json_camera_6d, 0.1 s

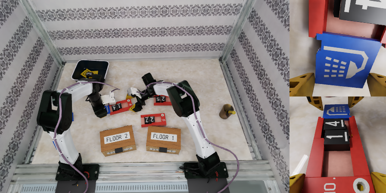R -92 44 1032, -85 47 24, -28 -79 54, 70. L -252 81 1003, 3 56 83, 44 74 -51, 58. Camera 893, -3 -56 -83
{"right": {"position": [-0.092, 0.044, 1.032], "rotation": [-0.440, -0.395, -0.807, -0.282, -0.792, 0.542], "gripper": 0.070}, "left": {"position": [-0.252, 0.081, 1.003], "rotation": [0.898, -0.379, 0.225, 0.440, 0.738, -0.512], "gripper": 0.058}}

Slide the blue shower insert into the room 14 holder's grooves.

{"right": {"position": [-0.092, 0.044, 1.032], "rotation": [-0.440, -0.395, -0.807, -0.282, -0.792, 0.542], "gripper": 0.059}, "left": {"position": [-0.247, 0.082, 1.006], "rotation": [0.898, -0.379, 0.224, 0.439, 0.741, -0.508], "gripper": 0.047}}
